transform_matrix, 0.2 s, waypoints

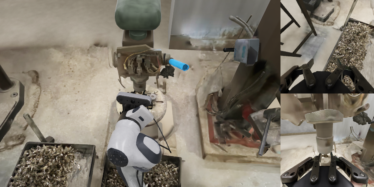R 556 -241 580, 79 -56 -24, -58 -81 0, 35. L 342 535 372, 45 -1 -89, 3 -100 2, 88. Camera 15 -9 1259, 60 -26 -76, -40 -92 0
right matrix: 0.193 -0.581 0.791 0.556 -0.143 -0.814 -0.563 -0.241 0.971 -0.005 -0.240 0.580; gripper: 0.035
left matrix: 0.892 0.029 0.452 0.342 0.036 -0.999 -0.006 0.535 0.451 0.021 -0.892 0.372; gripper: 0.088

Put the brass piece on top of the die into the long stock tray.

right matrix: 0.198 -0.578 0.792 0.558 -0.143 -0.816 -0.560 -0.240 0.970 -0.002 -0.244 0.580; gripper: 0.000
